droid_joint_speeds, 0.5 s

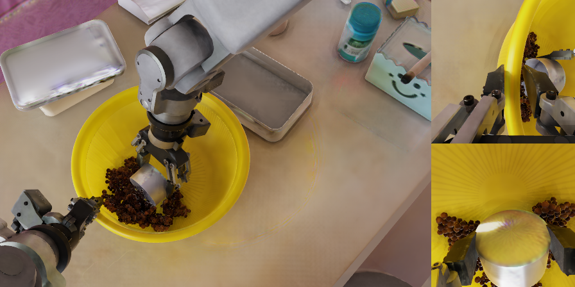R joints 17 74 -99 70 -121 23 24, 464 18 33, 0 30 -95, -100 -1 0, 64. L joints 14 -38 55 -89 -115 20 -12, 481 124 88, 35 -54 -77, 0 -82 57, 20. Camera 139 200 853, 33 -34 -88, -72 -70 0

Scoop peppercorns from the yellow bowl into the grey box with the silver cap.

[-0.06, 0.03, 0.12, -0.04, -0.07, 0.07, 0.02, 0.74, 0.00, 0.00, 0.00, 0.00, 0.00, 0.00, 0.00, 1.00]
